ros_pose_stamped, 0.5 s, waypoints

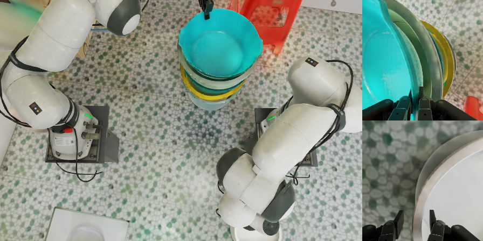R -349 -323 91, 10 5 -99, -85 -51 -11, 43. L 477 -111 496, -42 -16 -89, 83 32 -45, 10. Camera -274 -15 1457, 27 1 -96, 1 -100 0
right_pose: {position: {x: -0.3491, y: -0.3233, z: 0.0910}, orientation: {x: -0.868, y: 0.493, z: -0.029, w: 0.047}}
right_gripper: {position: 0.0432}
left_pose: {position: {x: 0.4772, y: -0.1112, z: 0.4960}, orientation: {x: -0.551, y: -0.801, z: 0.189, w: 0.134}}
left_gripper: {position: 0.0102}

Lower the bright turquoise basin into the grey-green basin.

right_pose: {position: {x: -0.3495, y: -0.3239, z: 0.0851}, orientation: {x: -0.869, y: 0.492, z: -0.029, w: 0.045}}
right_gripper: {position: 0.0436}
left_pose: {position: {x: 0.4775, y: -0.1114, z: 0.4834}, orientation: {x: -0.553, y: -0.801, z: 0.189, w: 0.132}}
left_gripper: {position: 0.0004}
